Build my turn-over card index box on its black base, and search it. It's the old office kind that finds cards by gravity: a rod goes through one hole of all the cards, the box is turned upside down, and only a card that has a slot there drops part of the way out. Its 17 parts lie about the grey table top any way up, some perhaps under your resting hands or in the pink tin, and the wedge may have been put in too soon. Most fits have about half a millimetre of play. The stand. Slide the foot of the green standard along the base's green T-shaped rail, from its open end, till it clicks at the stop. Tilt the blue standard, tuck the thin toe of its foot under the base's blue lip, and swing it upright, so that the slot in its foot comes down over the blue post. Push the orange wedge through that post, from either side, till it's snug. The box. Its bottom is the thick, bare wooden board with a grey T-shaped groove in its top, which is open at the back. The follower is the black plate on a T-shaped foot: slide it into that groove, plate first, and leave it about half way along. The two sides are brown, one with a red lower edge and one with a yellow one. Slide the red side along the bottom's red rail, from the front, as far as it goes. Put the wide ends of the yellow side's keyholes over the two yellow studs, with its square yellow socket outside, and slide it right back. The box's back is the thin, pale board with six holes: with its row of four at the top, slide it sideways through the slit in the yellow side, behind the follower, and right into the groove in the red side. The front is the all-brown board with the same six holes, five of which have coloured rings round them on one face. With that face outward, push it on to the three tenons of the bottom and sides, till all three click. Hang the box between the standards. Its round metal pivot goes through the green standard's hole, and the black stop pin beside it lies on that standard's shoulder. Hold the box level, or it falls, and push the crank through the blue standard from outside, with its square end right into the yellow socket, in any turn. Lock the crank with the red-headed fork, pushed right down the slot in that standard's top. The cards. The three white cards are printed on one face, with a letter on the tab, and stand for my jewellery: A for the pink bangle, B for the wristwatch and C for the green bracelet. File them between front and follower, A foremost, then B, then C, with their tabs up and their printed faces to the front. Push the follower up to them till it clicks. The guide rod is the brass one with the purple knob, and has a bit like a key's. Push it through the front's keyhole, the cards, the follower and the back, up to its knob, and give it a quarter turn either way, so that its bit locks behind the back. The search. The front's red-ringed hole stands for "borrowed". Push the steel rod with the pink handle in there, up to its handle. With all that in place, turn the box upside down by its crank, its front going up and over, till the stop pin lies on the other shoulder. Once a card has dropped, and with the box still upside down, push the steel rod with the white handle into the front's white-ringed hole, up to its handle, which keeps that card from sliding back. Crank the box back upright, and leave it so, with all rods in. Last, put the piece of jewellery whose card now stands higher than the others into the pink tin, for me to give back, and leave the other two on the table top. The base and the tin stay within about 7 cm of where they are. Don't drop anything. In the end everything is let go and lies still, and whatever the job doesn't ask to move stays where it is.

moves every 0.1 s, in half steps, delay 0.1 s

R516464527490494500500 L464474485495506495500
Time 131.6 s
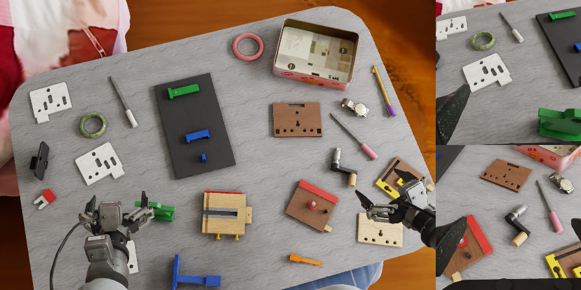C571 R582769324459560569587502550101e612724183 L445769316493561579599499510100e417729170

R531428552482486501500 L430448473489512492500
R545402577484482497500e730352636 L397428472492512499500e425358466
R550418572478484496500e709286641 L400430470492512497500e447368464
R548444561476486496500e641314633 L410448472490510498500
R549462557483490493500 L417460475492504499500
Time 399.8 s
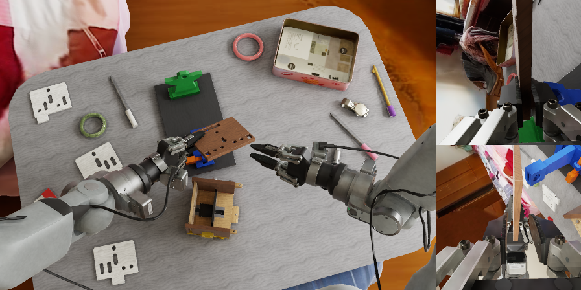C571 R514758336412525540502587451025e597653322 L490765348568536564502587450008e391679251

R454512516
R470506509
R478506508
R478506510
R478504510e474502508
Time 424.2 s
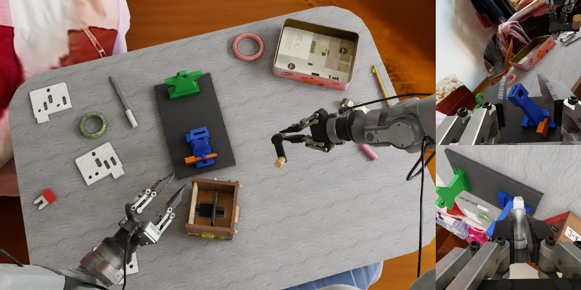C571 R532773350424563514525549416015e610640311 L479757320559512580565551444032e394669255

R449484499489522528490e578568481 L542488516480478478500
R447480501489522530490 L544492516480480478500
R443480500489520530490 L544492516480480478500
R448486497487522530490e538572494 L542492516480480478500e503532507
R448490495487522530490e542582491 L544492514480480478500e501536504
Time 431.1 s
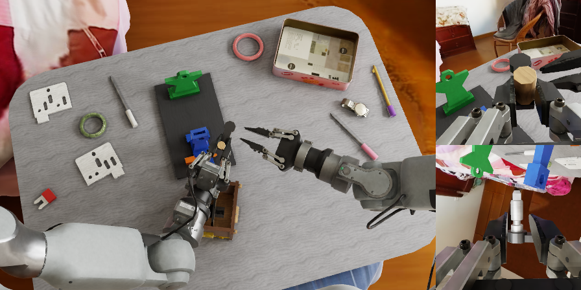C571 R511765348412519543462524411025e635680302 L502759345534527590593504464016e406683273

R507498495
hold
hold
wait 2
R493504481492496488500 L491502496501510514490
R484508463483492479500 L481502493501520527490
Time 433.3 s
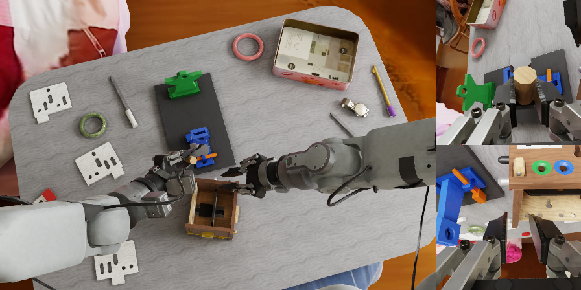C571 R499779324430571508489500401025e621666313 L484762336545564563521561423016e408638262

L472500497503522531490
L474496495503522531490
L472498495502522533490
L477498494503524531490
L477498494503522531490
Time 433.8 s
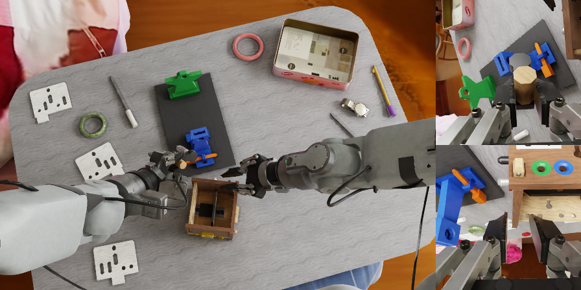C571 R499779323430571508489500401025e621666313 L478763333538575554486563423016e417627263

L472500495503522531490
L477498492503524531490
L475500492502522533490
L477500492500522533490
L477502490501522531490e519484497
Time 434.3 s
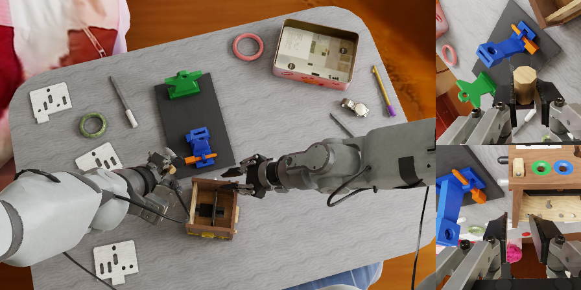C571 R499779323430571508489500401025e621666313 L472764331525583549454555430016e429618264

L475500492503522531490e507490493
L481498491501522529490
L483498491501524529490
L479500492501524531490e514492500
L475502490500522533490e500500500
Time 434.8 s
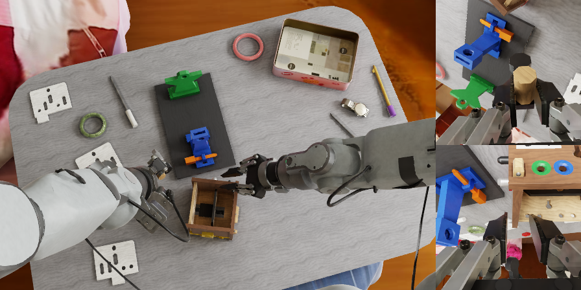C571 R499779323430571508489500401025e621666313 L466764329513588546429541442016e436614265

L485500491503522529490
L486504487501524529490
L482504489499522526490e509500506
L481502491500516524490e486508501
L494502491501512516490
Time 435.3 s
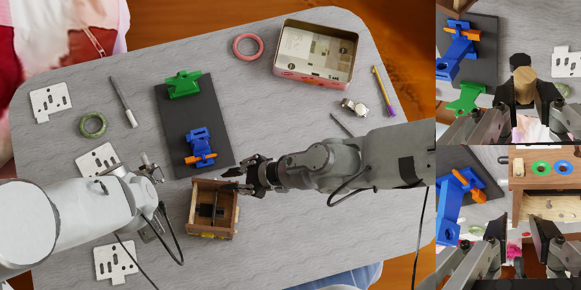C571 R499779323430571508489500401025e621666313 L458765327495589546409515460016e440613266

L503502492501508508490
L495504493498508510490e476512500
L491502494500510514490e468516498
L495504493500510512490
L497504491500512512490
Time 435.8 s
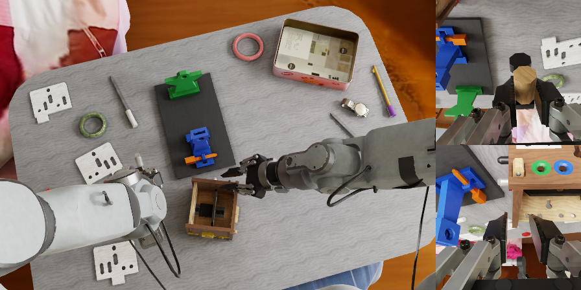C571 R499779323430571508489500401025e621666313 L456765326488587547405504468016e436616267

L495502493501508508490e478512500
L497502495e468514496
L505504497
L506502499
L504500499
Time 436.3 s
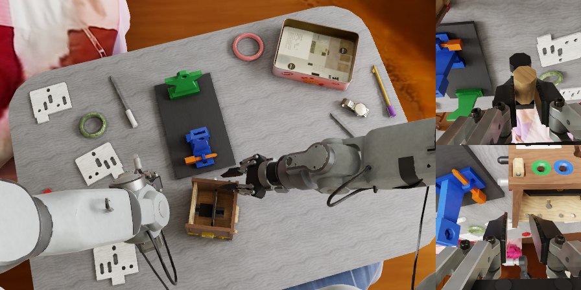C571 R499779323430571508489500401025e621667313 L455766325486587548404499472016e435617268

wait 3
R486514501
R475524504
R479522504
R484518507
R487516506
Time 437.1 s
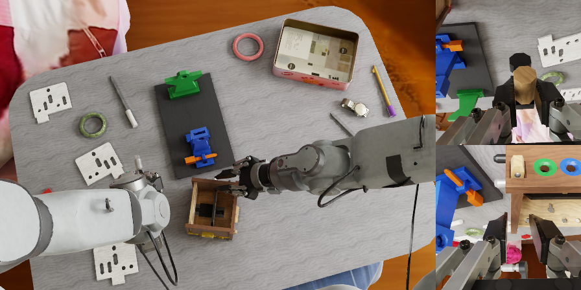C571 R495783323430571507489500401025e616669317 L455766325486587548404500473016e435617268

R489514504
R491512505
R491510505
R493506505
R493506505
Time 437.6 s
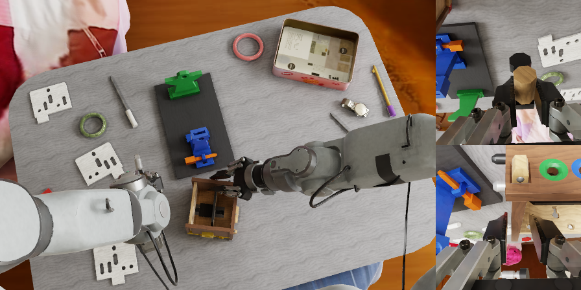C571 R493785324430571507489500401025e613671319 L455766325486587548404500473016e435617268

R493506505
R493508503
R495504503
R497502504
R499500504
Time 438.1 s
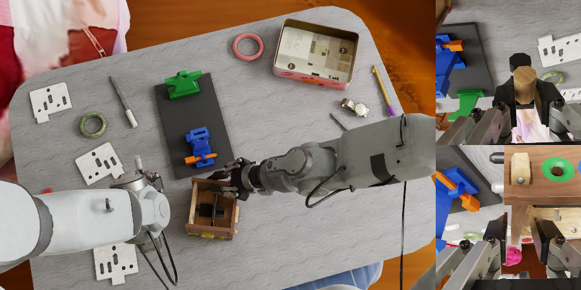C571 R491787324430571507489500401025e611672320 L455766325486587548404500473016e435617268

hold
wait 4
R502500502500500500475
R502500502500500500475
R500500500500500500485
R500500500500500500493
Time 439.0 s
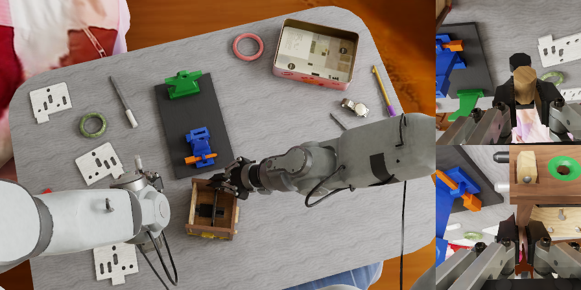C571 R491787324430571508489500401009e611672320 L455766325486587548404500473016e435617268

R500500500500500500493
R500500500500500500493
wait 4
R500478500
R500454500
R495416505502496502493
R488392510501490504493
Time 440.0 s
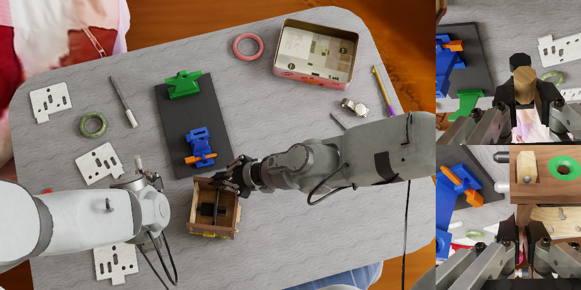C571 R492784325431572508488500401009e612670319 L455766325486587548404500473016e435617268

R483380529501488504493
R482382546502486502493
R476388567504486503493
R475396583506488503493
R471410596504488503493
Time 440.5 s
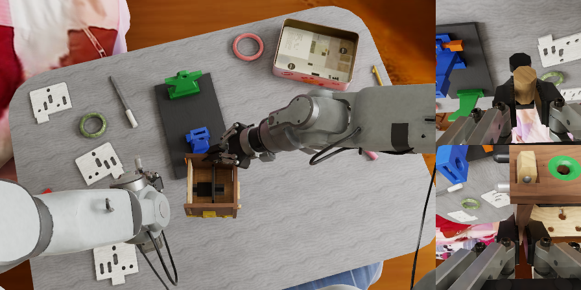C571 R489756332430571497502498400009e616655314 L455766325486587548404500473016e435617268

R469422604504488503493
R472446601504490501493
R476464589504492501493e448482519
R478472579502492500493
R488482557
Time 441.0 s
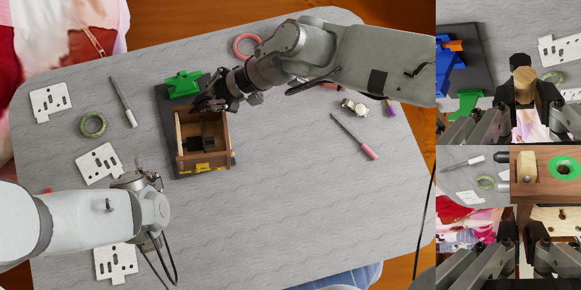C571 R482742353430571490513499401009e605649318 L455766325486587548404500473016e435617268

R485490560504496503493
R479496561502492502493
R476496577502492500493
R484492558
R486506558502496500493
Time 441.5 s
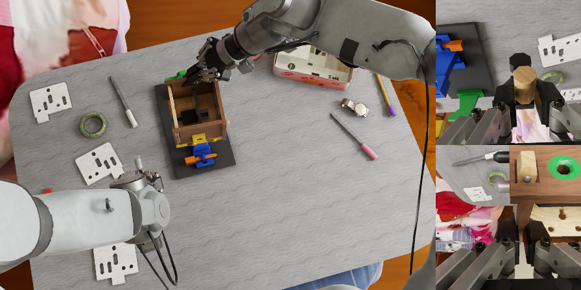C571 R478742367431571486520499402009e592652323 L455766325486587548404500473016e435617268

R483520560500492502493
R480524568502494500493
R488532557502496500493
R488540543
R496546522
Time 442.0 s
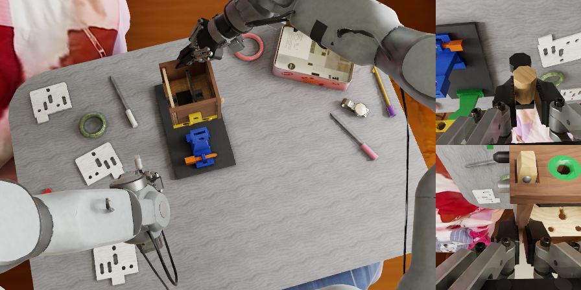C571 R474748380432571482526500403009e580660328 L455766325486587548404500473016e435617268

R499542508
R499520504
R500518502
R498518502
R498524500
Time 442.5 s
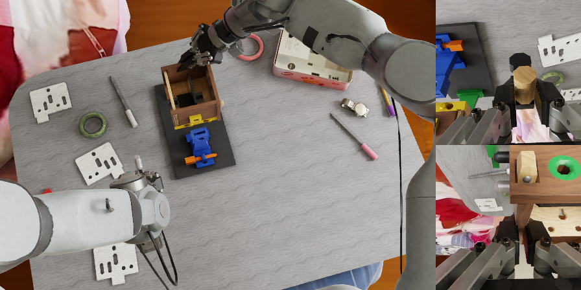C571 R474757382432571482525500403009e577666329 L455766325486587548404500473016e435617268

R498512500
R498508502
R497508504
R498510502
R498508502
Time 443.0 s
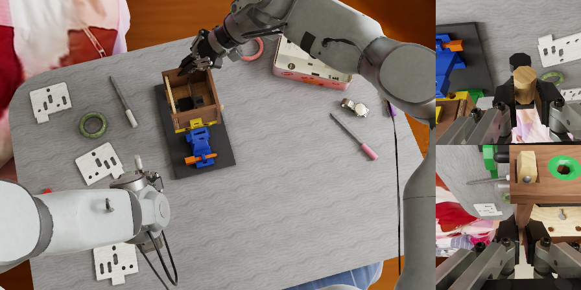C571 R474762381432571482525500403009e576669329 L455766325486587548404500473016e435617268

R498508502
R498508502
R498506502
hold
R498496502
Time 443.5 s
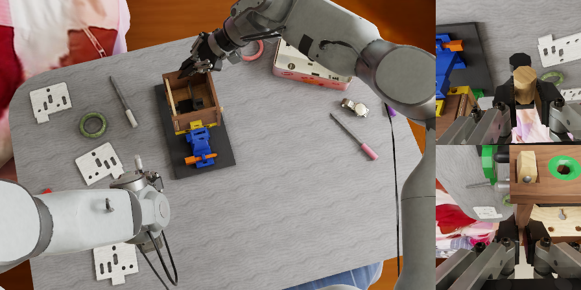C571 R474764381432571482525499403009e575670329 L455766325486587548404500473016e435617268

R498494502
R498494502
R498494502
R498494502
R498496502
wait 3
R500504500500498500493
R502510500
R504516501498498502493
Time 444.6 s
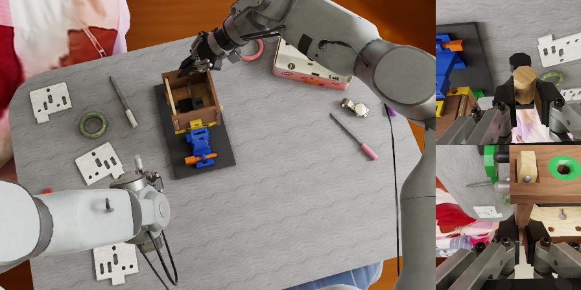C571 R474764382432571482526500403009e575671329 L455766325486587548404500473016e435617268

R504518499
R502518500
R498518500
R498518500
R500516500
